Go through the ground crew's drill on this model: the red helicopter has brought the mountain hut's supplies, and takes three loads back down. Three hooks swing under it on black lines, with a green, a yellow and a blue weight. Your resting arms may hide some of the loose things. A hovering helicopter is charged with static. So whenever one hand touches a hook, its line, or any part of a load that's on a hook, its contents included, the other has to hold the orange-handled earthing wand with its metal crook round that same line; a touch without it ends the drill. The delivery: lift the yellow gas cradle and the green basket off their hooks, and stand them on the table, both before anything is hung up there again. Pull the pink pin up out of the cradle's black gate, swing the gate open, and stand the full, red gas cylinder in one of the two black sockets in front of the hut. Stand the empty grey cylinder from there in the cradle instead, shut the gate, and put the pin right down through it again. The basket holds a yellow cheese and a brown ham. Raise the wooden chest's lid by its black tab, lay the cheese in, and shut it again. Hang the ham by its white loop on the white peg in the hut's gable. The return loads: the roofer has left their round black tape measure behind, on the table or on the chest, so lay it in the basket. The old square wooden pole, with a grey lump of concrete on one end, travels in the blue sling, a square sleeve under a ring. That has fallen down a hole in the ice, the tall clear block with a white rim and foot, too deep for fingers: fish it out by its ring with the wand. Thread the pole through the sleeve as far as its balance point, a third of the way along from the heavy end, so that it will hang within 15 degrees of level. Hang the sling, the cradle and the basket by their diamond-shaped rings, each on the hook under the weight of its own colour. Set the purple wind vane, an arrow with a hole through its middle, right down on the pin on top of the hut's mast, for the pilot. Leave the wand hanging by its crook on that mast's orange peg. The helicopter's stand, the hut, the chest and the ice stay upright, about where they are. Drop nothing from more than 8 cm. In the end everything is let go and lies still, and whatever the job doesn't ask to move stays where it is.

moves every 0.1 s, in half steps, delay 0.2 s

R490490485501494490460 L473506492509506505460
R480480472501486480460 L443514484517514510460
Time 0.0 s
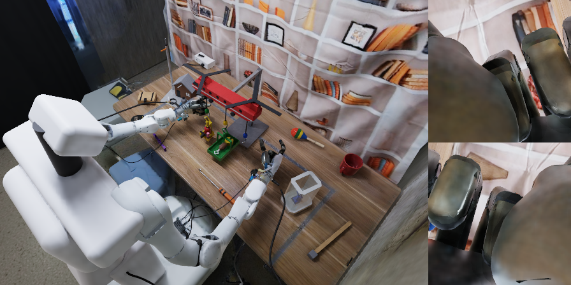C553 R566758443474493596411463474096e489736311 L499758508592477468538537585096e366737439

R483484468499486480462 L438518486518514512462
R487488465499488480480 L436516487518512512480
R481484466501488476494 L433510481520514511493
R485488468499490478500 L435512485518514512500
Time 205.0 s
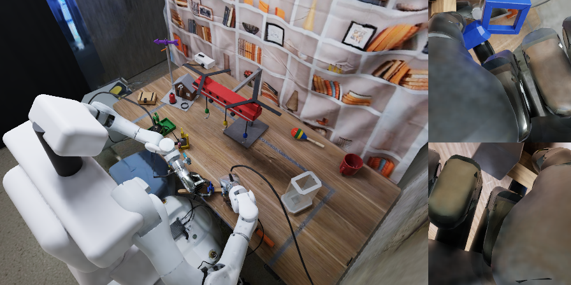C553 R509794397501600504497504400014e496717281 L497788397596526500500500400013e370725456

R484502498
R484500498
R492500499
R496502499
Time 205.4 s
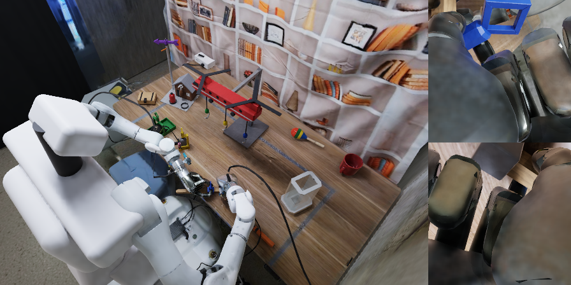C553 R507794397501600504497504400014e495717280 L497788397596526500500500400013e370725456

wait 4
R498500498500500500523
R498500500500500500523
R498500500500500500514
hold
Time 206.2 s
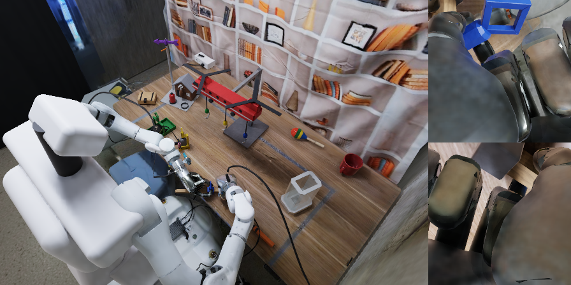C553 R507794397501600504497504400029e495717280 L497788397596526500500500400013e370725456

hold
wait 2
R504478499
R508456499
R533440479502514502500
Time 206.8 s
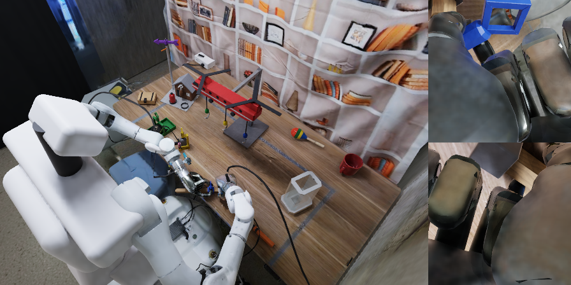C553 R507792397500600504497504400030e495715277 L497788397596526500500500400013e370725456

R551436457503528504500
R554458438500530502500
R545476433500524502500
R538486438501520504500
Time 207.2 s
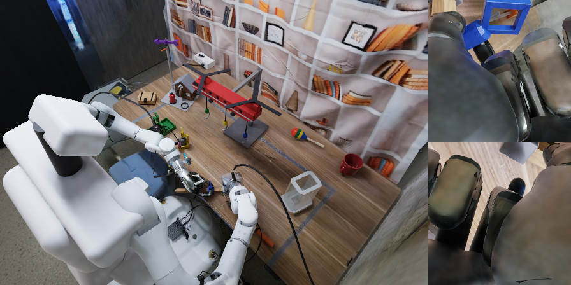C553 R515781391499600507483506402030e493711271 L497788397596526500500500400013e370725456

R542490440501520504500
R544494437501520506500
R544498437501520506500
R546500437501522504500
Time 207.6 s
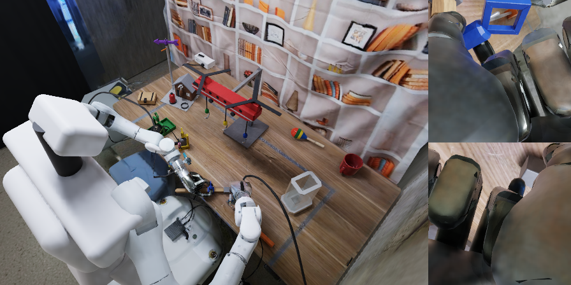C553 R522779380497600508469506405030e486707263 L497788397596526500500500400013e370725456

R548502439501522504500
R546504441501520506500
R548506441499522506500
R550510441499524506500
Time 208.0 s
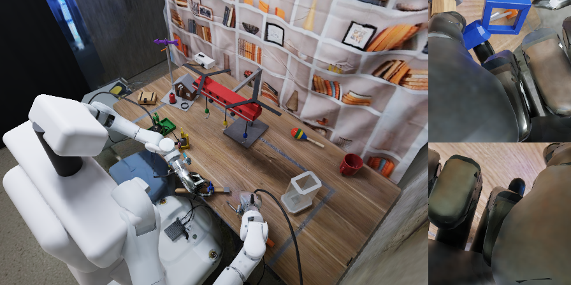C553 R531779368494599509456506410030e479707259 L497788397596526500500500400013e370725456

R547510445501522506500
R542512454501522506500
R535512463501520506500
R528512470499516506500
